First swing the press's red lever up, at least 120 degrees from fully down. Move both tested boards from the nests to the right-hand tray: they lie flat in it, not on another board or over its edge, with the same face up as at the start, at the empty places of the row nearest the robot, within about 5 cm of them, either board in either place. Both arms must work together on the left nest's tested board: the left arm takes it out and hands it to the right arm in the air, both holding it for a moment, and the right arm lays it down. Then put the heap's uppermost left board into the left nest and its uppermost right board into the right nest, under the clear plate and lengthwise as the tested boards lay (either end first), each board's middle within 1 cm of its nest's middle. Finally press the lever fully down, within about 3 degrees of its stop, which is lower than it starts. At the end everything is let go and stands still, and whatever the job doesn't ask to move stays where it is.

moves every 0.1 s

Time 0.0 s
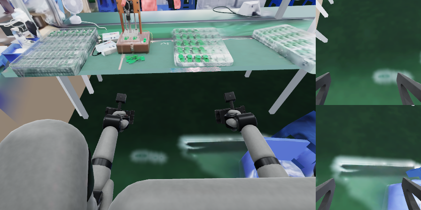C547 R587660382513566574598479501089e576607265 L449659383490565575598519497089e457607265

R496491500500498501500 L507487500502500499500
R489481501500496502500 L511475501503501499500
R484468502501493503500 L521459502506502498500
R480464501501491504500 L527452500507502497500
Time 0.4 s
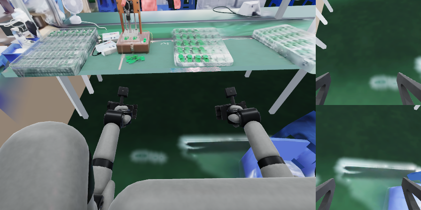C547 R584650383508565575598481506089e579606264 L456646384493560580599516496090e458608263

R476459500501490504500 L530446499508502497500
R474456498500489504500 L531444499508502497500e515506496
R473453499500488504500 L533442500508502496500e519505500
R474452499500488504500 L535442501508502496500
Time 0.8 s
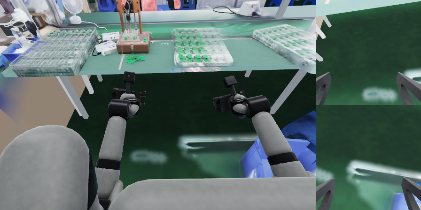C547 R575634381494566575597487519089e584604263 L469622384499551586599511495090e463609262

R474447501501488504500 L535441502508502496500
R474446502502488504500 L531440502509501497500
R475447501502488504500 L531436503510501497500
R476448501501489504500 L531435503510502497500e525495517
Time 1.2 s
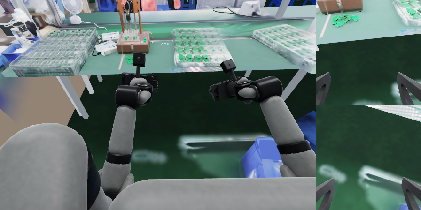C547 R564615381478564574593493535089e589600268 L484599384504541591600507493090e469609266

R477446501501489504500 L530436504509501497500e528493520
R476445501502489504500 L534436503509502496500
R478449501502490504500 L534436503509502497500
R480453500501490504500 L529437503510501497500
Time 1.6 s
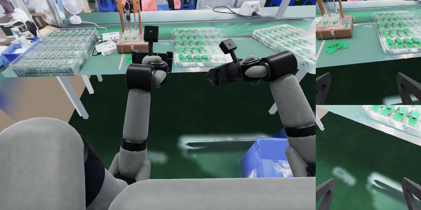C547 R555596382464561570588498547089e591594275 L498575384509529595599502490090e479605274

R483461499501492503500 L524447503508501497500e528487518
R486466500502493502500 L520455502507500498500e528487515
R488475499501494502500e508484511 L518465501505501498500
R491479499500496501500e509484509 L515473501504501499500
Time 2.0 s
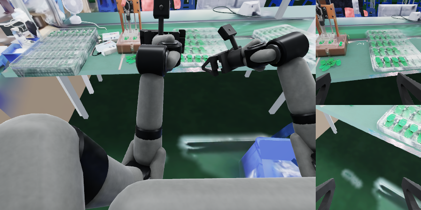C547 R550585381455559567583500555089e593588280 L506558385512520597599499488090e487601280

R497486501 L506486502
R498493500 L502496502e507497502
R499499499 L499501502e505499500
L502501501
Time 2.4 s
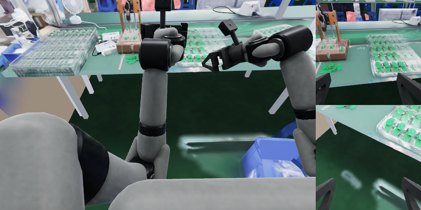C547 R550582382455559568583500556089e594586281 L506554385511517598599499489090e489599281

L501503501
R498499499 L501503501
L501502501
hold
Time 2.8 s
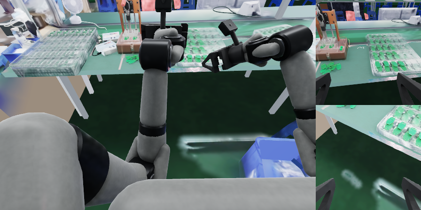C547 R550582381455559567583500556089e594586281 L507555385511518598599499489090e489600281

hold
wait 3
B504502501
B509505502
B513507502
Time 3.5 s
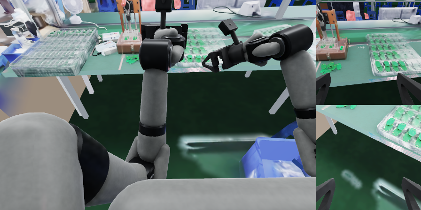C547 R549582382455559567583500556089e594586282 L506555386511518598599500489089e489600281

B516508503
B517509503
B517509503
B517509503
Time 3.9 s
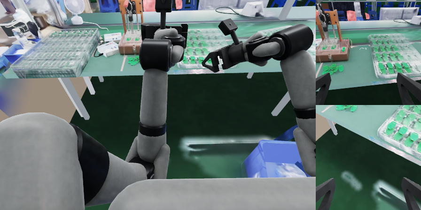C546 R548580383456559568584500555089e592584282 L505553387512518598599500488089e487597283

B517509503
B517509503
B517509503
B517509502
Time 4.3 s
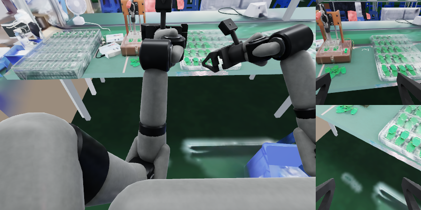C547 R549577382456559568584500555089e593581282 L506550386512518598599500488089e488595282

B517509502
B517509503
B517509503
B517509503
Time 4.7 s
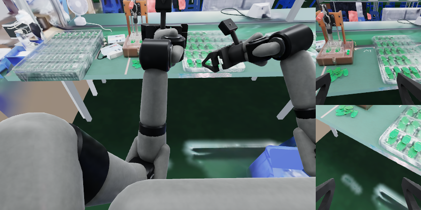C547 R548582381455559567583500555089e592586281 L505555385511518598599500489089e487600281

B517509503
B517509503
B517509503
B517509502
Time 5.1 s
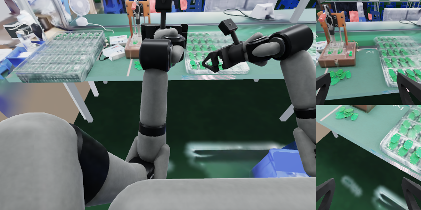C547 R547576381455559567583500555089e592581281 L505550385511518598599500488089e487594281

B517509502
B517509503
B517509503
B517509503
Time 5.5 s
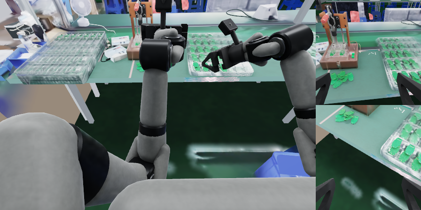C546 R541576384455559567583500555089e586581284 L499550388511518598599500488089e481594284

B517509503
B517509503
B517509502
B517509502
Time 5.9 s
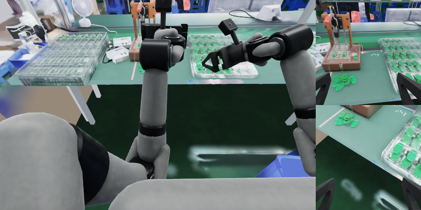C546 R548579383456559567583500555089e593583283 L505552387512518598599500488089e487597283

B517509503
B517509503
B517509503
B517509503
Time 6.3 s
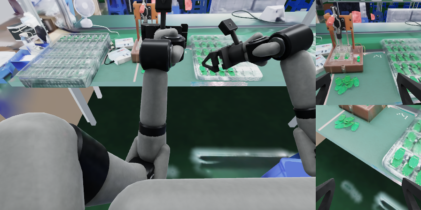C546 R550578385455559567583500556089e595582285 L507551389511518598599500489089e489596284

B517509503
B517509503
B517509502
B517509502
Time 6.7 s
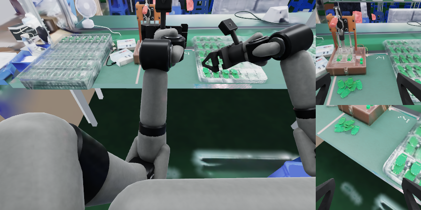C546 R548579385455559567583500556089e593583285 L505552389511518598599500489089e488597284

B517509503
B517509503
B517509503
B517509503
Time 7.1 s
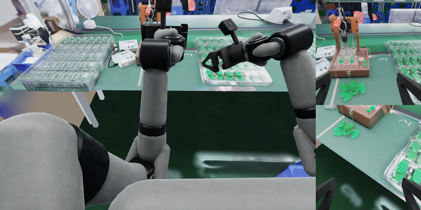C547 R548580383456559568584500554089e591585282 L505554387512518598599500488089e486598283

B517509503
B517509503
B517509502
B517509502
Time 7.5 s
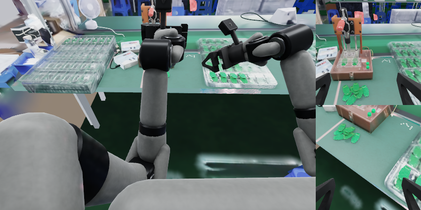C546 R550579383456559568584500555089e593583283 L507552388512518598599500488089e488597284

B517509503
B517508503
B518509503
B518509503
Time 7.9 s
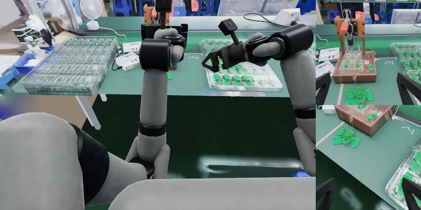C546 R546582385455559567583500556089e592586285 L503555388511518598599500489089e487600284

B518509502
B517509502
B517509503
B517509503
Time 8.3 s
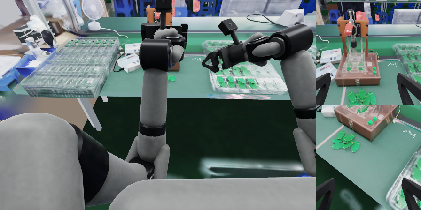C546 R549580382455559567583500556089e594584282 L506553386511518598599500489089e489598282

B517509503
B517509503
B517509503
B517509503
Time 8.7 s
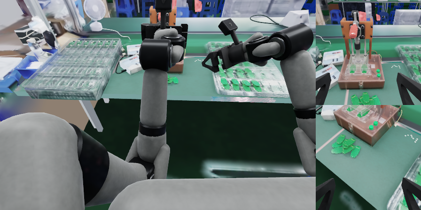C546 R548579382456559567583500555089e592584282 L505553386512518598599500488089e487597282

B517509502
B517509502
B517509502
B517509503
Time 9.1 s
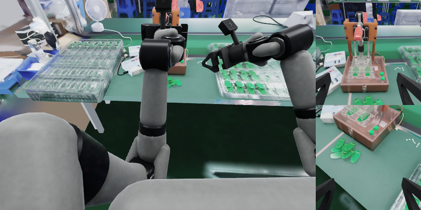C546 R547580384456559567583500555089e592584284 L505553388512518598599500488089e487598284

B517509503
B517509503
B517509503
B517509503
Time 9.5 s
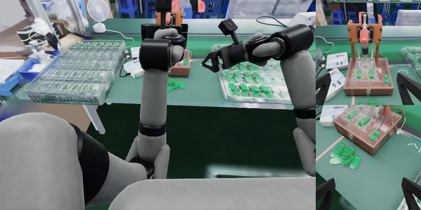C547 R548581382456559568584500555089e592585281 L505554386512518598599500488089e487599282

B517509503
B517508502
B517508502
B517509503
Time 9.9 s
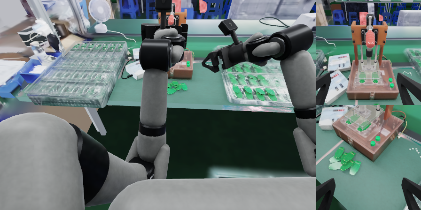C546 R548576384455559567583500556089e593580284 L506549388511518598599500489089e488594284

B513507502
B509505501
B504503500
hold
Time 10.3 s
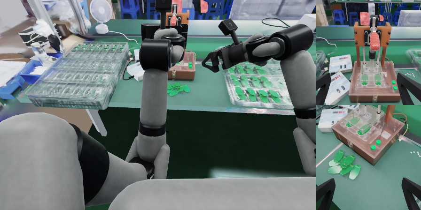C546 R548578381455559567583500556089e594582281 L505551385510518598599500489089e489596280

hold
hold
L503501504504500499460
L505501509509500499460
L509505514515500498467
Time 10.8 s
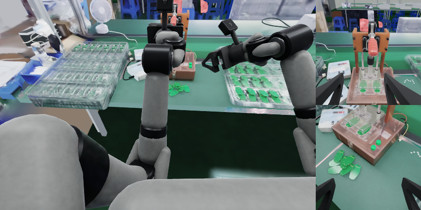C546 R548578381455559567583500556089e594582281 L507550387511508599599499489048e489597278

L510507518519500498488e508512480
L511510520518500498500e512507484
L511508522516500497500
L506500526513499498500
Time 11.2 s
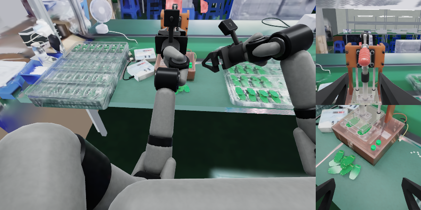C546 R548578381455559567583500556089e594582281 L512554396511483598599500488041e492600274

L504496529509499498500
L503490525505499498500
L501488520e513487514
L499491510e510492507
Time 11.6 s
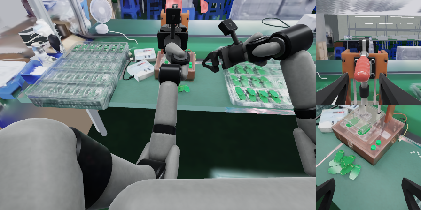C546 R548578381455559567583500556089e594582281 L514552405510478597599499489041e495596279

L498495504
L498498501
L498499501
L498500501
L498500501
L498499500
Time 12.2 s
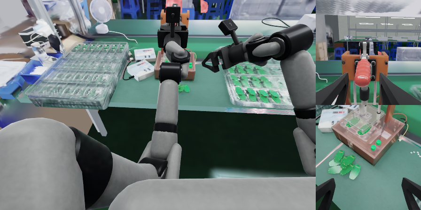C546 R548578381455559567583500556089e594582281 L514552405510477597599499490041e496595280

hold
hold
hold
L499498502500500500472
L500496503500500500472
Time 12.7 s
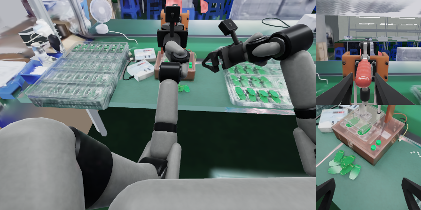C546 R548578381455559567583500556089e594582281 L513551405510477597599499489023e496595280

L500497502500500500484
hold
L500494500498500500500
L500490499496500500500
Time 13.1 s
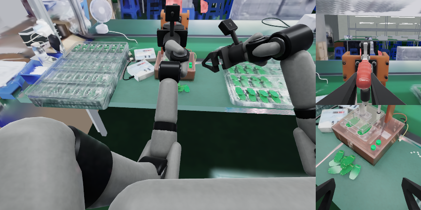C546 R548578381455559567583500556089e594582281 L513551406510479597599499489018e496594281

L501484498493500501505
L500478497493500501500
L500470498493500501500
L500466499492499500500
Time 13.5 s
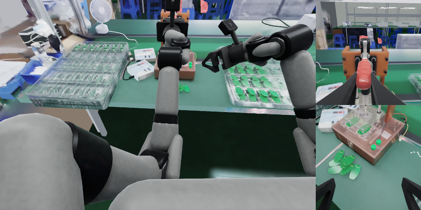C546 R548578381455559567583500556089e594582281 L513549406511496599599500489018e497590285

L500460501492499500500
L501455503492500500500
L503451508494500500500
L503453512495500501500
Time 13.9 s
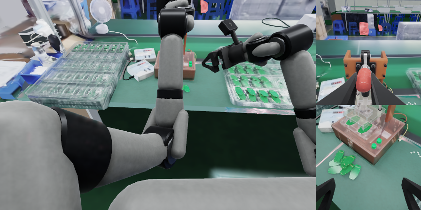C546 R548578381455559567583500556089e594582281 L513537408511511599599500489018e500579294

L503462516496500501500e500460526
L503468519497500500500e497463522
L504474522
L505481524
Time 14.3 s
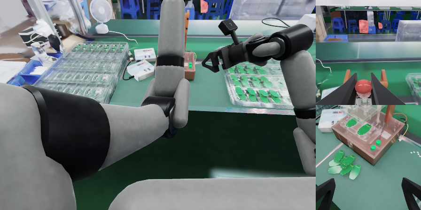C546 R548578381455559567583500556089e594582281 L514524417511514598599500489018e500564302

L505487525501500500500
L505490525502500500500e495474510
L504493524503500500500e492477509
L505498523502500500500
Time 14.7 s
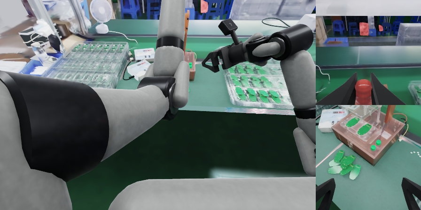C546 R548578381455559567583500556089e594582281 L516521427511511599599500489018e500554306

L504499520503500499500
L503501517
L502501513
L502502510501500499500e492486504
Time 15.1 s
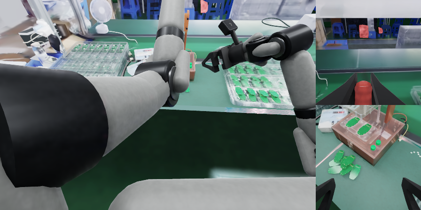C546 R548578381455559567583500556089e594582281 L516522434511509599599500489018e499547307

L501500505e492493503
hold
hold
hold
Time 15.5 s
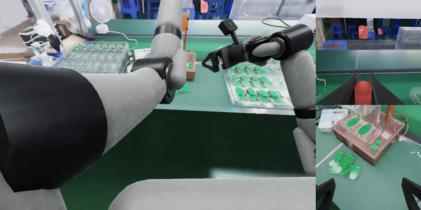C546 R548578381455559567583500556089e593583282 L517522435512508599599499488018e498546308

R496502501500503500460 L500500500500499500524
R491503503500506500460 L500500500500499500524
R482505505500508501460 L498500486500500500516
R478505506500510501470 L496500471
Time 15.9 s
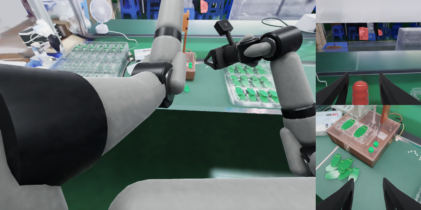C546 R545579383462559572588498548033e586586284 L518519431512506599599501488041e497550307

R475507507499514501485 L486508458496503500500
R471508508499516502500 L476522454491504501500
R468508509499516502500e438514507 L467528448488508501500
R468509509499517502500 L465530445487511502500
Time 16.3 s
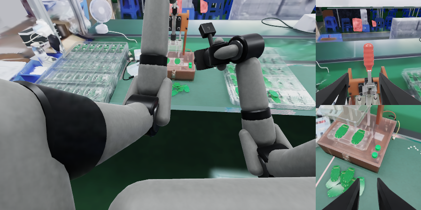C546 R537582386478559577596498529023e567592287 L511523413519516597598500481041e491566304

R470508509499517502500 L461536449487511503500
R469507509500516502500 L462544454486511504500
R473506511500516502500 L462555468487508504500
R473507511499514503500 L458563482489504505500
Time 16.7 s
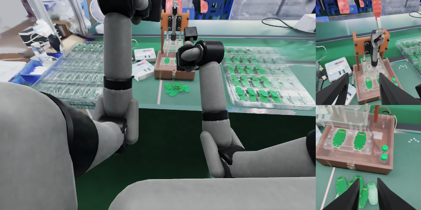C546 R527586390498560580600497505023e542592286 L497538394531533589594501466041e472578299

R478508513499512503500 L462570488488504504500
R481508515499510502500 L462569488489504504500
R488509517498506502500 L467557489492503503500
R492508517498503502500 L471551490492503503500e465510474
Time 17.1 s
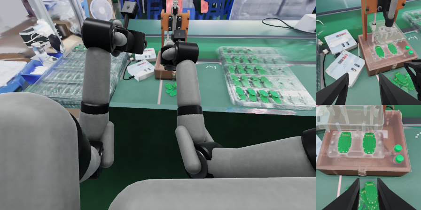C546 R519592396508563577600499491023e525586286 L482567389535548580592500460041e456587287

R501506515499503501500 L479537493494502502500e472504481
R500501512e488488504 L481527496496500502500
R500497507e490491502 L489513499
R498497503 L495505499
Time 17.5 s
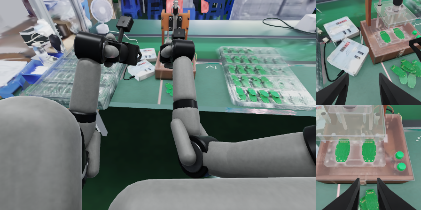C546 R519592400510562578599498489023e522582288 L477575387535552578591501459041e449588283

R499502500 L499503499
R500502500 L499502500
hold
hold
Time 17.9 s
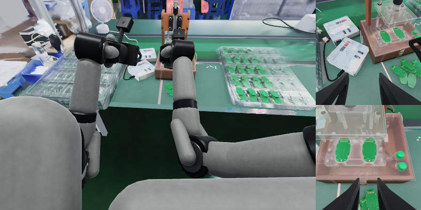C546 R519592400510562578599498489023e522582288 L477575387535553578591500459041e449588282

hold
hold
hold
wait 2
R502503509496500501500
